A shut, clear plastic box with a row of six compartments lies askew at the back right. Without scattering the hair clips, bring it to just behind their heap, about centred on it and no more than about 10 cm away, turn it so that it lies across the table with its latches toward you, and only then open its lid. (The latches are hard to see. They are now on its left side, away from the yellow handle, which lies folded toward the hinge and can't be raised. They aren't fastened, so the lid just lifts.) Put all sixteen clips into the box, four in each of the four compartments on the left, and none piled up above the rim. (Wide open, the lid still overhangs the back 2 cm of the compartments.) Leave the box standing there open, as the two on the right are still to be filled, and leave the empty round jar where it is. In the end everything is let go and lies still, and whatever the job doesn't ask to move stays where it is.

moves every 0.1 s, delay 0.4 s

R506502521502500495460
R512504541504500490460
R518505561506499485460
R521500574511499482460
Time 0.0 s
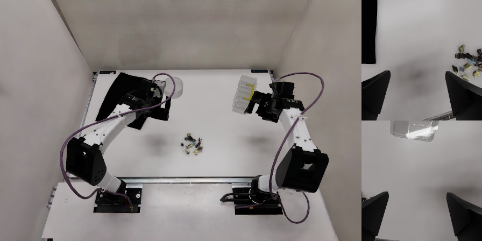C558 R587698384488579560593529480086 L472697383523580555595492471087

R523494574513499481460
R523490571514499482472
R521489564513499483494
R519489558512499485500
R515490547511499487500
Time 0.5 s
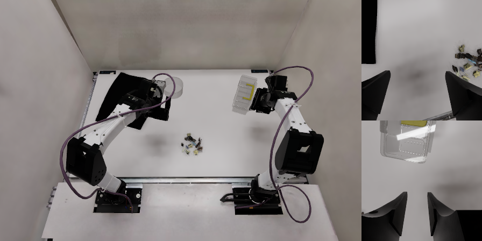C558 R589704395494582558596521479028 L472697383523580555595492471087

R513489541510499488500
R510489532509499491500
R508487527508499492500
R505487520507499494500
R504487516506499496500
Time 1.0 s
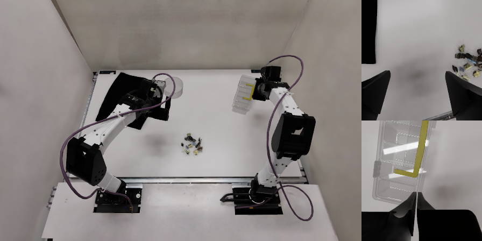C558 R595706416506577564598507482000 L472697383523580555595492471087

R502488514506499497500
R502488513506499497500
R502489512505499497500
R502489512505499497500
R502490512505499498500
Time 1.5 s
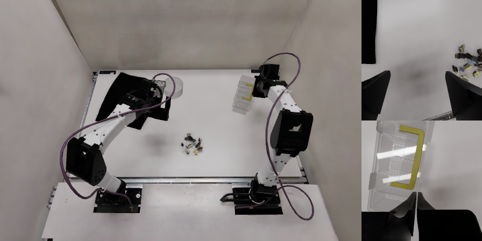C558 R597706421511574566598501482000 L472697383523580555595492471087

R502490512505499498500
R502490512505499498500
R502489512505499498500
R502489512505499498500
R501490511505499498500
R501492509504500498500
R501493508504500498500
R501493507503500498500
R501493507503500499500
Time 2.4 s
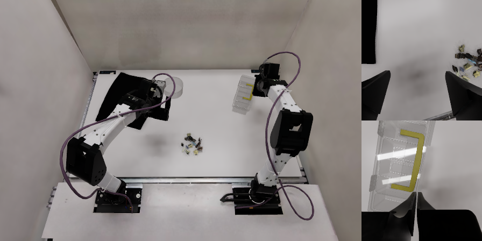C558 R598705422511573567599501483000 L472697383523580555595492471087

R501494507503500499500
R500494507503499499500
R500494507503499499500
R501494507503499499500
R501494507503500499500
R500494507503500499500
R500494507503500499500
R501494507503500499500
R500494507503500499500
R509495519504497499500
R518496531504495499500
R523497539504493499500
R528498540504492499500
R530499537503491499500
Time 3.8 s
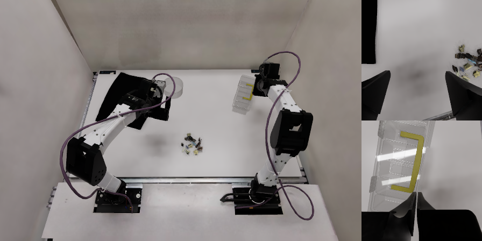C558 R598705422511573568599500483000 L472697383523580555595492471087

R526498534502490500500
R524503534502489500500
R522508532501489501500
R520512528500489501500
R514522522499491501500
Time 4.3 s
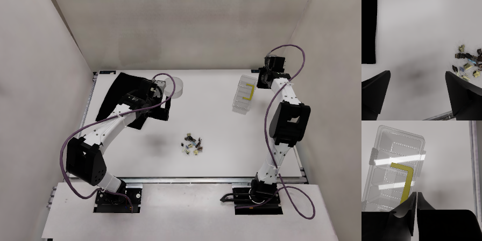C558 R607705437508569572599499489000 L472697383523580555595492471087

R508528515499494501500
R504531510498496501500
R502519508500497501500
R502513509502497500500
R502506509504498500500
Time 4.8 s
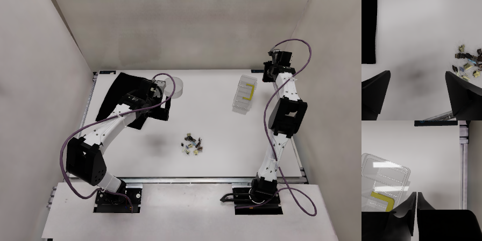C558 R615708450503567574600499497000 L472697383523580555595492471087

R502504511505498500500
R502509509504498500500
R501514507503498500500
R501515505
R500515504
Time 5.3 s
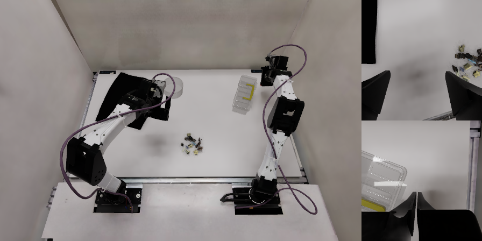C558 R616718451500570571600500500000 L472697383523580555595492471087

R500514505
R500513504
R500511504
R500509502
R499506502
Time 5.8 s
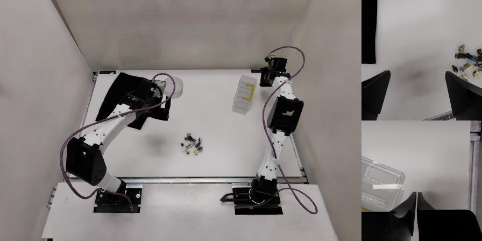C558 R616721453501569572600499500000 L472697383523580555595492471087

R499505502
R499505502
R499505501
R499505501
R499505501
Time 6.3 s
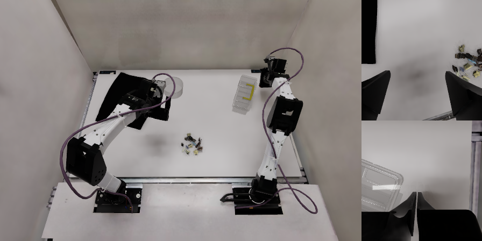C558 R616723454501569573600499500000 L472697383523580555595492471087

R499505501
R499505501
R499505501
R500504501
R500505501
R499505500
R500504500
R500504500
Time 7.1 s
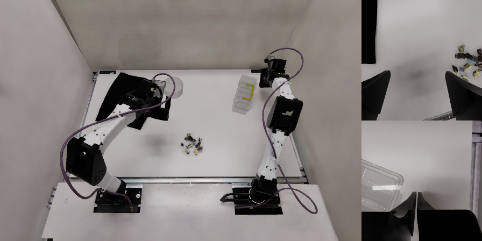C558 R616723454500568573600499500000 L472697383523580555595492471087

R500503501
R500503501
R500503501
R500503501
R500503501
R500503501
R500503501
R500502500
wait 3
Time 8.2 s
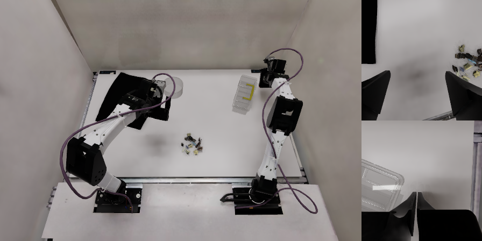C558 R616724454500568573600499501000 L472697383523580555595492471087

hold
R494499502
R487498506501500500500
R476498515504497501500
R468497522507493501500
R457498530510489501500
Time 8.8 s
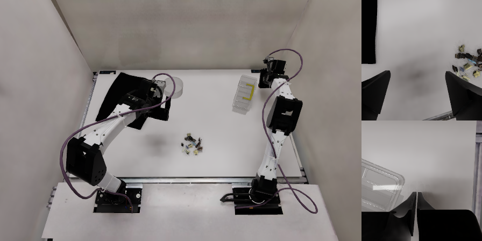C558 R616725454499568573600500502000 L472697383523580555595492471087

R450495534513485502500
R447489536515484504500
R446484537516484506500
R444486533514486508500
R442488529512488510500
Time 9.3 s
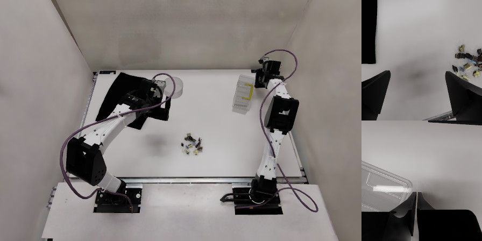C558 R611727457496566575600500506000 L472697383523580555595492471087

R439491520508489510500
R435494514505489510500
R433495507503489507500
R432497503501489506500
R433497499500489504500
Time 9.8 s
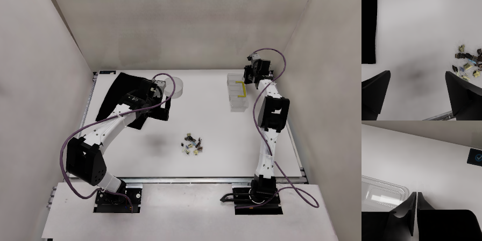C558 R592726469478552582597504524000 L472697383523580555595492471087

R434498497500489504500
R437498495499491503500
R438498493499492502500
R439498489498492500500
R440499486497493499500
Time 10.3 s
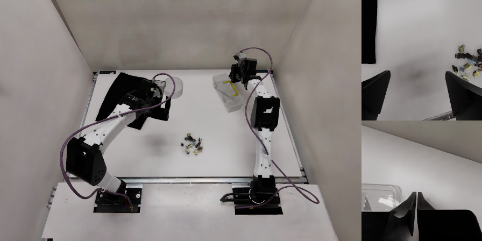C558 R571725471464548580593507537000 L472697383523580555595492471087

R443499480496492495500
R447499474494492491500
R453499465492492488500
R457498457489492485500
R463498449486495485500
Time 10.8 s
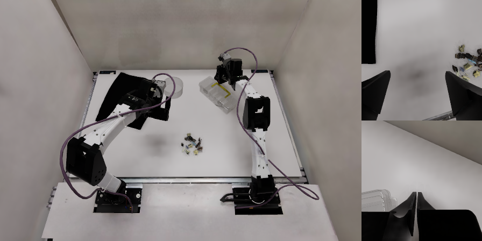C558 R549725468455547575587507548000 L472697383523580555595492471087

R468496445483499486500
R475495441481505486500
R482492441481510487500
R487488441482514488500
R491484441482517489500
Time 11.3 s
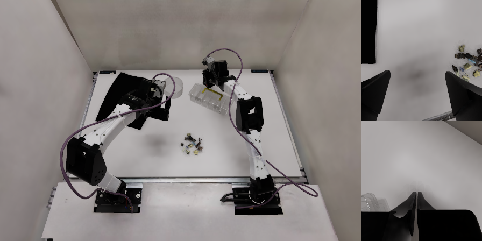C558 R533726460453556568583502556000 L472697383523580555595492471087

R494481444484517490500
R497480446485518491500
R500481452487516493500
R502482458490514494500
R503483463492513495500
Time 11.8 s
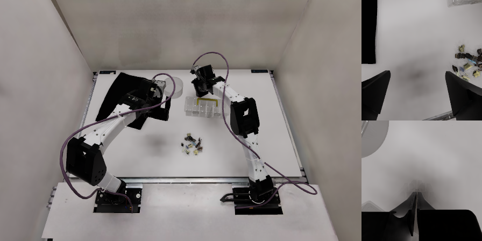C558 R523730440465576555585501552000 L472697383523580555595492471087

R504483465493512495500
R503482473495509496500
R503482480497507497500
R509463488502515505500
R514445492506524512500
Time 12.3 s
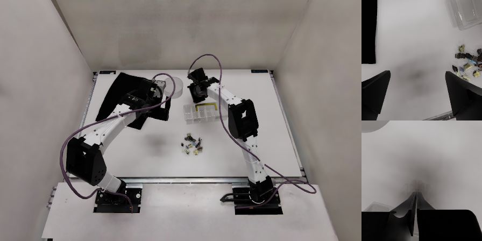C558 R519729425479586547592501540000 L472697383523580555595492471087

R520429495511533518500
R522417503516538523500
R535428507510544520540
R546446506501547517540
R557468501491548515539
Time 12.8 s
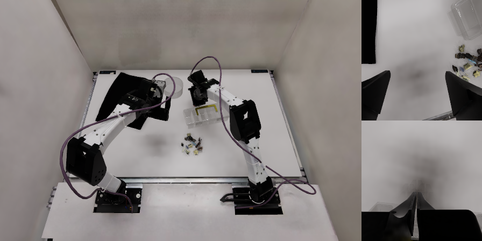C558 R520728419482588544595503531000 L472697383523580555595492471087

R566483491483548513509
R570486483480547513505
R569483480480547512500
R565483477480546513500
R561484475480544513500
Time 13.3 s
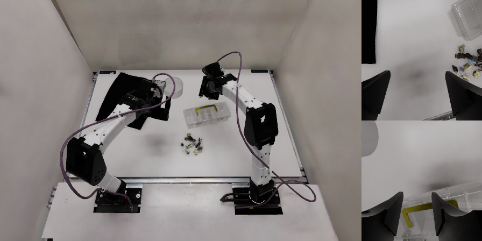C558 R534710420489583555595525482043 L472697383523580555595492471087

R556487474480541513500
R552491473480539512500
R544495474480534510500
R537499475480531509500
R528501477482525508500
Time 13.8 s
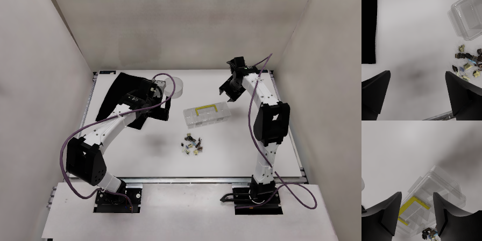C558 R561708417501592538566528430045 L472697383523580555595492471087

R523500478484521507500
R515498480487516505500
R510496483490512503500
R505496485492508501500
R502497486493505500500
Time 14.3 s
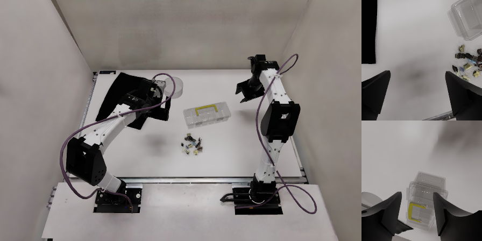C558 R578706414500597522532521408045 L472697383523580555595492471087

R501496488494504500500
R502496489495503500500
R502496490495503499500
R502497490495503499500
R503497490495503499500
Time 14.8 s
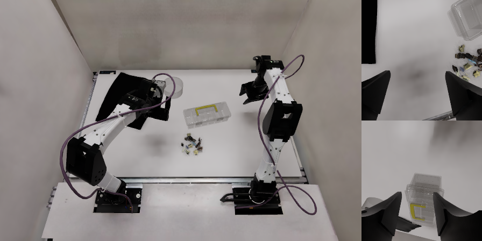C558 R581706411499599517522516404045 L472697383523580555595492471087

R502497490495503499500
R502497490495503499500
R502497490495503499500
R502497490495503499500
R502497490495503499500
R502497491496503499500
R502499492496502499500
R502500494497501499500
R502500496
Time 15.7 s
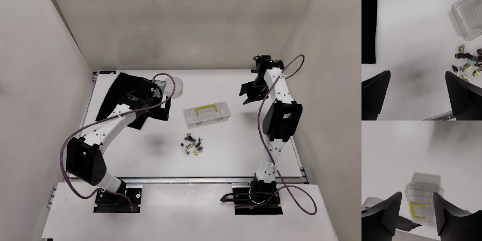C558 R581706411499599516521516404045 L472697383523580555595492471087

R502500497
R502501498
R502500498
R502500498
R502500498
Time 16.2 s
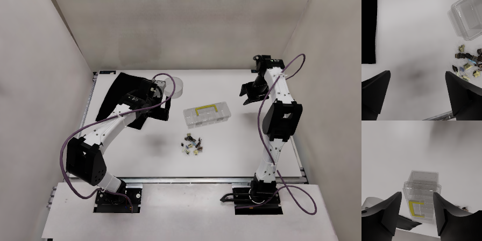C558 R581705409498599513519513403045 L472697383523580555595492471087

R502501498
R502501498
R502501498
R502501498
R486510503499498499500
R470519507499496499500
R464532509499495499500
R461542510500495499500
R473550507501497499500
R487553507
R494545507503500499500
R494536509505500499500
R490521508505500499500
